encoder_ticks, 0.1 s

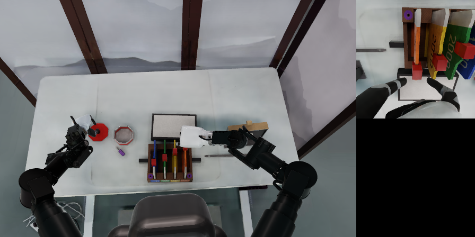R joints 75 -32 6 77 -122 0 31, 417 -68 156, 9 4 -100, -3 100 4, 32, tips -31 129 184, -36 176 193, -34 130 137, -57 132 135, -75 133 133. L joints -67 33 5 -57 50 5 27, 537 325 60, 12 -46 -88, 97 26 0, 31, tips 48 126 183, 55 173 190, 48 129 136, 70 131 131, 89 132 128. Camera 1 -12 1275, 43 -2 -90, -1 -100 2
2899,1685,2113,2928,661,2045,2395,32,-31,129,184,-36,176,193,-34,130,137,-57,132,135,-75,133,133,1290,2427,2102,1401,2619,2104,2355,31,48,126,183,55,173,190,48,129,136,70,131,131,89,132,128

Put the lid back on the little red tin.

2909,1631,2121,2971,669,2055,2407,38,-31,129,184,-36,176,193,-34,130,137,-57,132,135,-75,133,133,1290,2427,2102,1401,2619,2104,2355,36,48,127,182,55,173,190,48,129,136,70,131,131,89,132,128
